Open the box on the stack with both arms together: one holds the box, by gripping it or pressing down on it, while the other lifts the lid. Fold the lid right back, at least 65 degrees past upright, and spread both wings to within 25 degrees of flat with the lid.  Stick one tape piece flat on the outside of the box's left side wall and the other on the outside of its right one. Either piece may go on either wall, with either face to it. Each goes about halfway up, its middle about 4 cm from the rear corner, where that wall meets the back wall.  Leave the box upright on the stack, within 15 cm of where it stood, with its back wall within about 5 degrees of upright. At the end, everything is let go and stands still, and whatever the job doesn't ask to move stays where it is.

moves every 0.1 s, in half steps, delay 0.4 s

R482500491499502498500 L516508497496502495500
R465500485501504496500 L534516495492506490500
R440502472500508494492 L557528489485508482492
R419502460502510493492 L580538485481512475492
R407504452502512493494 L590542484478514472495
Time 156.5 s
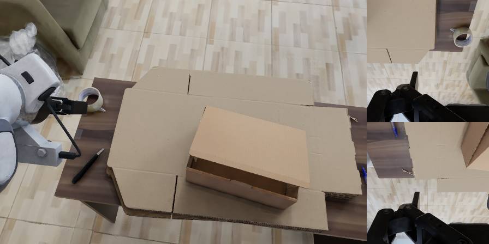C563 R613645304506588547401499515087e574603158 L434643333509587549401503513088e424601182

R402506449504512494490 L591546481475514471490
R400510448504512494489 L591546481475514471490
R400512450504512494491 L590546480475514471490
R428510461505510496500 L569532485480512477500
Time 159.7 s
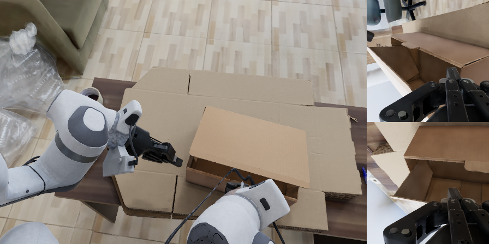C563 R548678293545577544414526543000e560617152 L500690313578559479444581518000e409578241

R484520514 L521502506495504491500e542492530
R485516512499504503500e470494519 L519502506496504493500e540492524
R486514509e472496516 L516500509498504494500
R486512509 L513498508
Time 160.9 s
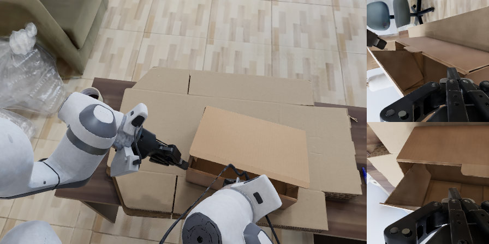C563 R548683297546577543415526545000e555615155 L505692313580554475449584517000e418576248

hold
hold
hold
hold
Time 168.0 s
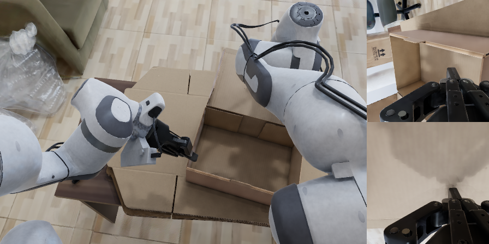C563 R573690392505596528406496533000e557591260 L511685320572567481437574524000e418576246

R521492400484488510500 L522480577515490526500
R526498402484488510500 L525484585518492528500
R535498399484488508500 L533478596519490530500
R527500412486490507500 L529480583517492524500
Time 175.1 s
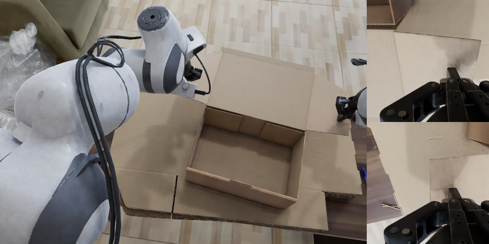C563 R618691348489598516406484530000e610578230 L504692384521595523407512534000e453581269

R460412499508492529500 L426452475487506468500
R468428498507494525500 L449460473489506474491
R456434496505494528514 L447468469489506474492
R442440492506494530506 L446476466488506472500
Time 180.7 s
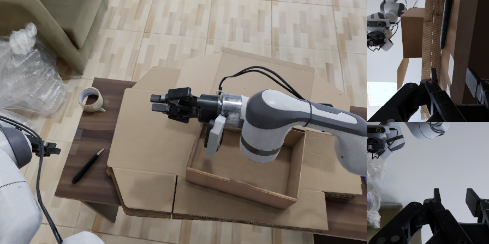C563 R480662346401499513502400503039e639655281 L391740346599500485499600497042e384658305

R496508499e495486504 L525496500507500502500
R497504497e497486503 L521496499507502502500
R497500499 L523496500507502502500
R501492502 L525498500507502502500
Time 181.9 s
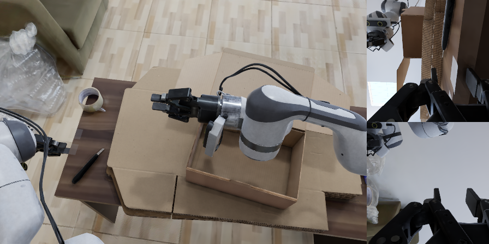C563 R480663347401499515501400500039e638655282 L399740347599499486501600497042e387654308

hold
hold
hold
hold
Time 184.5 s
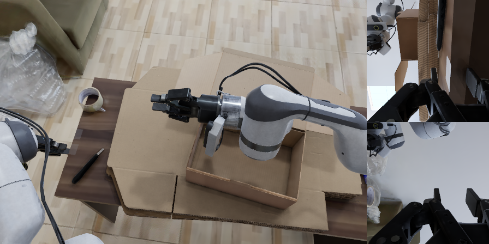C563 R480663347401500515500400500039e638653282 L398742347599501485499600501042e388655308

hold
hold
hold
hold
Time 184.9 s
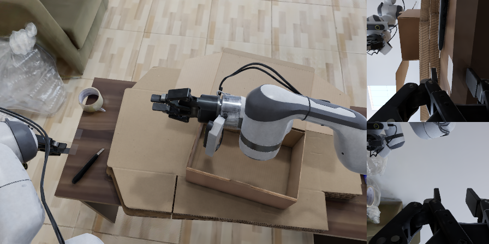C563 R480663347401500515500400500039e638653282 L398742347599500485500600500042e388656308

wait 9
L500500500500500500460
L500500500500500500460
L500500500500500500461
L500500500500500500471
L500500500500500500481
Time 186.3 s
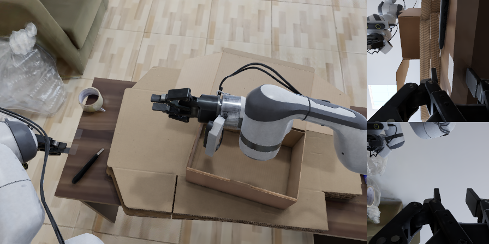C563 R480663347401500515500400500039e638653282 L399742347599500485500600500039e388656308

L500500500500500500490
hold
hold
hold
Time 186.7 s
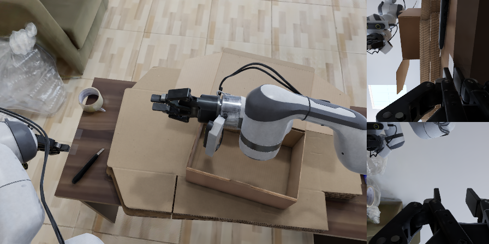C563 R480663347401500515500400500039e638653282 L399742347599500485500600500002e387655308

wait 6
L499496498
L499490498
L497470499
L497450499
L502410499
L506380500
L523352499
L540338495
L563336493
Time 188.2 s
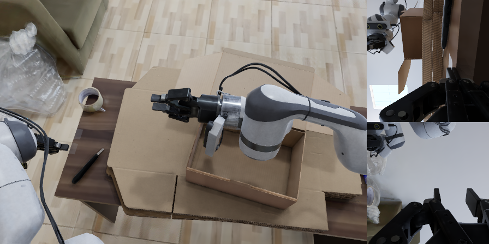C563 R480663347401500515500400500039e638654282 L398738348599499485501600501002e388652308

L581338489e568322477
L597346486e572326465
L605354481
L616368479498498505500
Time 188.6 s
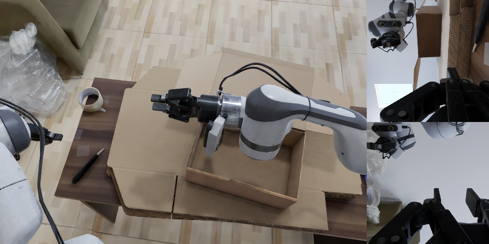C563 R480663347401500515500400500039e638654282 L400718351599498485502600501000e392637308

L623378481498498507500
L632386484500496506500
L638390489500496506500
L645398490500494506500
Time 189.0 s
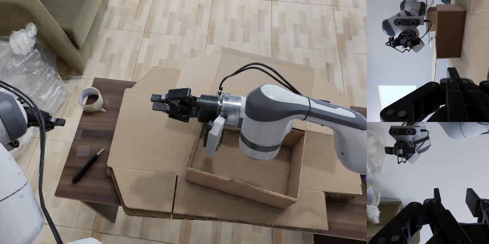C563 R480663347401500515500400500039e638654282 L412696352599497484503600500000e400618305

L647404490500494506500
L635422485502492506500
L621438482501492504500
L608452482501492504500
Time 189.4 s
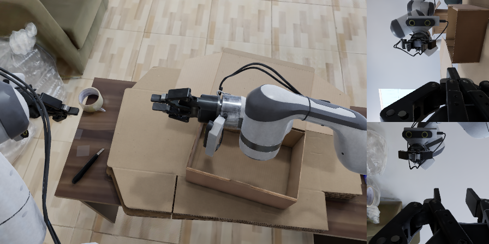C563 R480663347401500515500400500039e638654282 L430679352598498482502600499000e411602298

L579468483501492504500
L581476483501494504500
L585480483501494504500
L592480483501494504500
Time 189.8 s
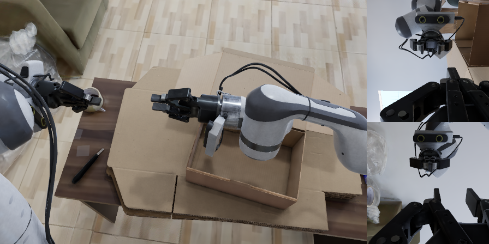C563 R480663347401500515500400500039e638654282 L448668352598498482502600500000e419591289

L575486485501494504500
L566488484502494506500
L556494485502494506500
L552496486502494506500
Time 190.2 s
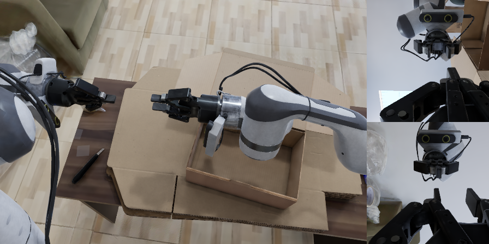C563 R480663347401500515500400500039e638654282 L459665351598498483502600499000e423587284

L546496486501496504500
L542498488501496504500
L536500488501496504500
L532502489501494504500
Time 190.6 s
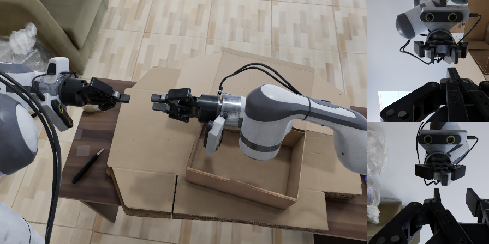C563 R480663347401500515500400500039e638654282 L467663350599498483502600499000e426584280

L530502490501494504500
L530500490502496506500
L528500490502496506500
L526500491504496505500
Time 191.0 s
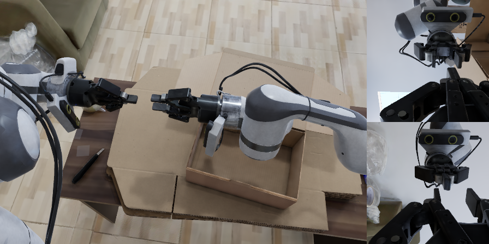C563 R480663347401500515500400500039e638654282 L471663349599498483502600499000e427583279

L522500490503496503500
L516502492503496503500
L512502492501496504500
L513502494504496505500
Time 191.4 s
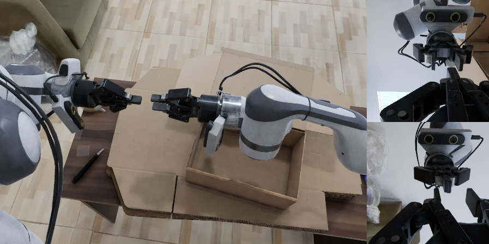C563 R480663347401500515500400500039e638654282 L474663349599498483502600499000e428583278

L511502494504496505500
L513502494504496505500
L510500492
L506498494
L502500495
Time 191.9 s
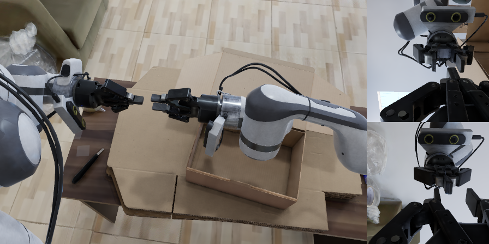C563 R480663347401500515500400500039e638654282 L475663348599498484502600499000e428582277

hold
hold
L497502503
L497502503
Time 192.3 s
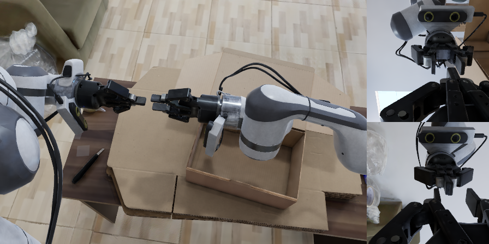C563 R480663347401500515500400500039e638654282 L477663347599500485500600500000e429581275

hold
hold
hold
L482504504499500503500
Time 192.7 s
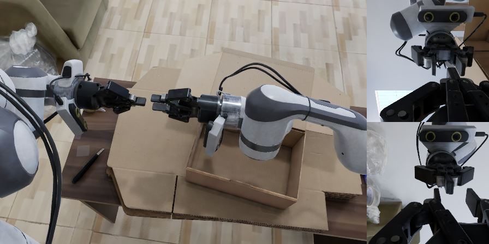C563 R480663347401500515500400500039e638654282 L476663347599500485500600500000e429581274

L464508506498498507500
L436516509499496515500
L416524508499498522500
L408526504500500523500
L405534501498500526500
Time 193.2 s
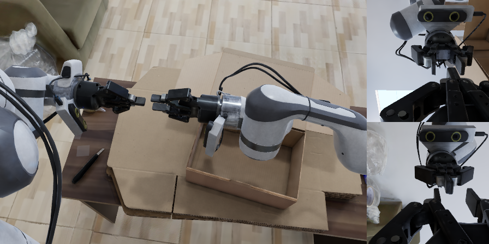C563 R480663347401500515500400500039e638654282 L475663348599501487499600500000e428581274

L407542500499500528500
L411550499497500528500
L414558496497500528500
L416564495496500527500
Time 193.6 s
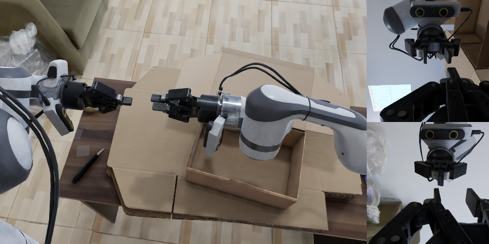C563 R480663347401500515500400500039e638654282 L464667349599509491491600501000e426581274

L418570494498500526500
L421576491498502526500
L423582491498502526500
L427584489498502526500
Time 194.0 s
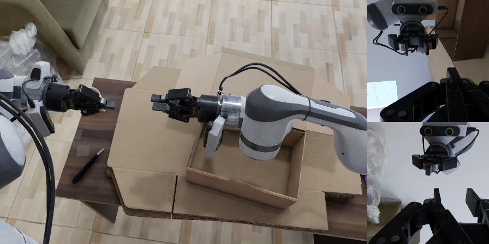C563 R480663347401500515500400500039e638654282 L452674350597522495478598500000e424581273

L429588491498502526500
L430590488498502524500
L434590487498502524500
L438592485498500524500
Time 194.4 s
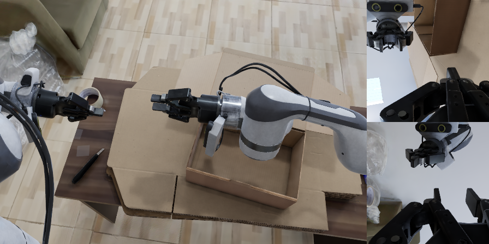C563 R480663347401500515500400500039e638654282 L441684349594534498466594500000e423582275

L439594483498500524500
L445594481498500524500
L448596478496500525500
L452596476496500525500
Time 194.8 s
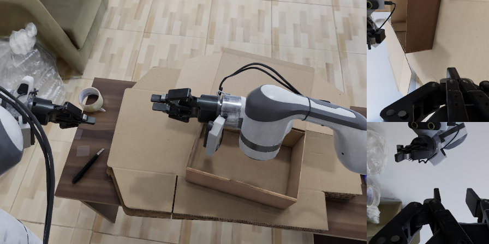C563 R480663347401500515500400500039e638654282 L433696349589545501455589499000e422583278

L455596475497502522500
L460598476497502522500
L462602477498500524500
L468600479497500522500
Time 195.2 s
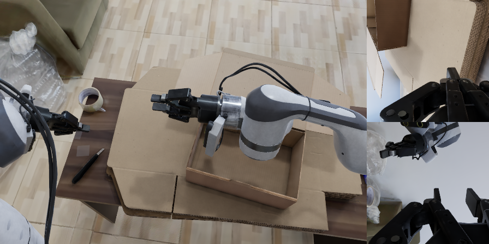C563 R480663347401500515500400500039e638654282 L425710349583556504444583497000e421586282

L480572486497500516500
L489564491498500511500
L490558495499500511500
L492556496501498510500
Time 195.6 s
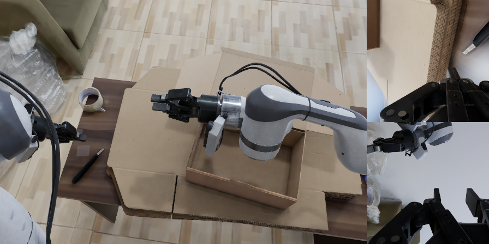C563 R480663347401500515500400500039e638654282 L419724346575566505434575496000e421588285

L496548495500498506500
L499542496
L501536497
L502528499
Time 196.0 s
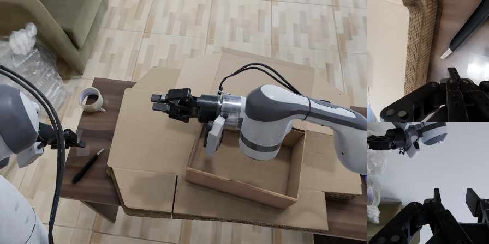C563 R480663347401500515500400500039e638654282 L416732345571571505429571495000e422590289

L503528501
L501528504
L501524504
L500526506
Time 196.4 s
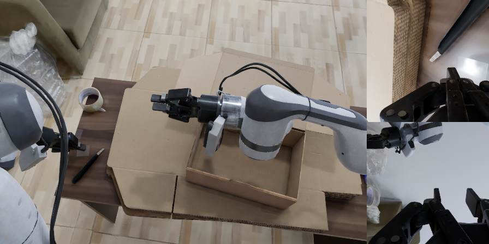C563 R480663347401500515500400500039e638654282 L416736345569572506428569494000e422592291

L500528506
L499524509
L501524508
L499520509
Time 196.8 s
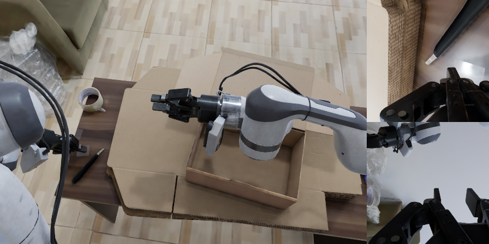C563 R480663347401500515500400500039e638654282 L416738344569572506428569494000e422593293

L500518506
L500514506
L500512506
L500512506
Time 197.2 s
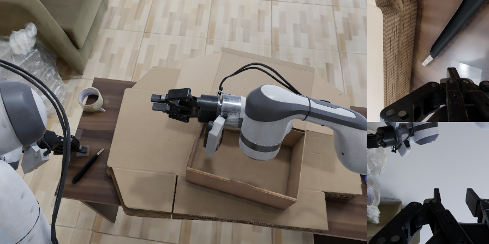C563 R480663347401500515500400500039e638654282 L416740344569572506428569494000e422594294

L501510508
L500510506
L499508504
L498508501
